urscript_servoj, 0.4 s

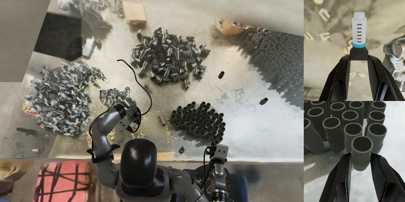R joints 55 -46 -33 -34 65 5 0, 172 -335 29, 88 -15 -45, -17 -99 0, 22. L joints -126 35 -121 21 52 -66 3, 297 63 16, 7 -6 -100, 68 74 1, 21. Camera -46 -38 990, 42 2 -91, 2 -100 -1
servoj([0.9584, -0.8106, -0.5729, -0.5998, 1.1349, 0.0924, -0.0003]) # right
rq_move(187) # right
servoj([-2.1972, 0.6169, -2.1130, 0.3696, 0.9009, -1.1433, 0.0579]) # left
rq_move(188) # left

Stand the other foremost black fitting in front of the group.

servoj([1.1697, -0.8080, -0.8273, -0.6445, 1.2874, 0.0961, 0.2355]) # right
rq_move(224) # right
servoj([-2.3203, 0.8277, -1.9945, 0.1655, 0.9483, -1.1012, 0.1719]) # left
rq_move(226) # left
